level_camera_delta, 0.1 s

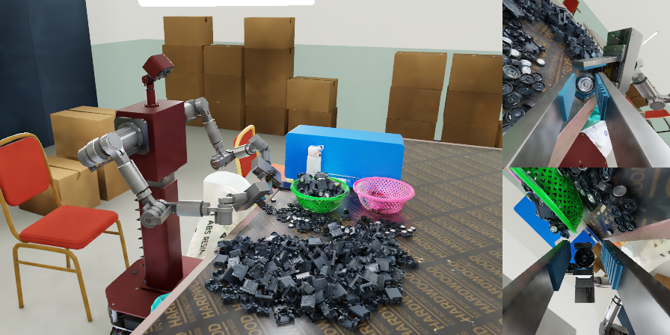R 64 752 1731, 53 27 80, -68 70 21, 36. L 67 742 1756, -1 28 -96, -74 -65 -18, 23. Camera 863, 0 34 94, 100 0 0

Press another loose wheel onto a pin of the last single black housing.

R505504487494501494500 L500495512500500496477
